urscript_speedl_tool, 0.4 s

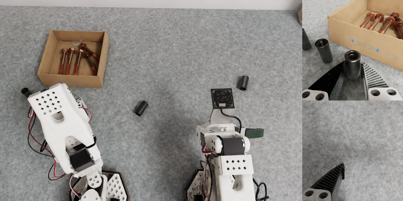R 124 521 182, -2 88 48, 100 2 1, 111. L -208 542 276, -42 37 83, 89 -1 46, 17. Camera 566, -1 90 44, 100 2 0

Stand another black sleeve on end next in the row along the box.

speedl(in_tool([0.000, 0.000, 0.000, 0.00, 0.00, 0.00]), a=5) # right
rq_move(0) # right
speedl(in_tool([-0.005, -0.005, 0.003, 0.02, -0.02, -0.01]), a=5) # left
rq_move(185) # left
